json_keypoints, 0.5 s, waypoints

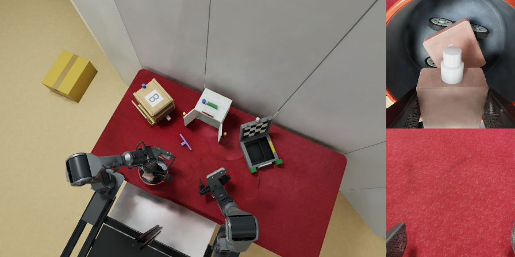R 229 -121 37, 44 53 -72, 80 -60 5, 87. L 128 142 92, -17 1 -98, 1 -100 -2, 49. Camera 99 -110 1290, 24 13 -96, 42 -91 -1
{"right": {"points": [175.4, -184.8, 124.0, 185.8, -89.1, 34.5, 271.6, -153.5, 40.1]}, "left": {"points": [148.9, 140.3, 210.5, 128.3, 107.2, 91.8, 127.9, 176.7, 92.9]}}

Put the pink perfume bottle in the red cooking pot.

{"right": {"points": [175.1, -170.2, 158.2, 167.5, -114.8, 39.2, 260.7, -165.1, 58.5]}, "left": {"points": [150.2, 141.7, 182.2, 130.4, 112.5, 63.9, 130.0, 170.6, 63.9]}}
